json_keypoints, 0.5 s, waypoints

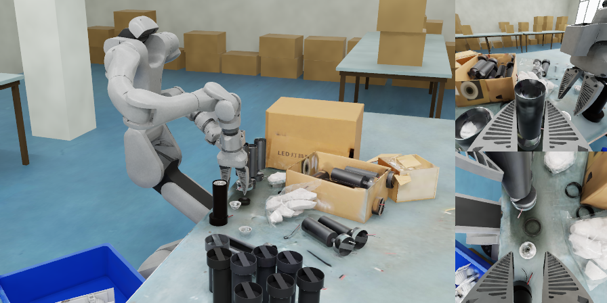R 404 -123 85, 1 21 -98, 100 0 1, 60. L 375 19 164, 83 -36 -43, -40 -92 -1, 53. Camera 950 -1733 850, -32 88 -34, 94 34 0
{"right": {"points": [403.1, -148.8, 202.3, 364.2, -123.3, 84.7, 443.8, -123.4, 85.3]}, "left": {"points": [275.5, 62.0, 216.2, 360.2, -14.4, 163.8, 389.4, 52.7, 164.4]}}

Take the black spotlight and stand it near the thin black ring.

{"right": {"points": [401.2, -149.7, 198.9, 361.0, -124.3, 81.6, 441.6, -124.7, 81.6]}, "left": {"points": [275.5, 62.0, 216.2, 363.6, -6.5, 163.9, 385.9, 44.9, 164.3]}}
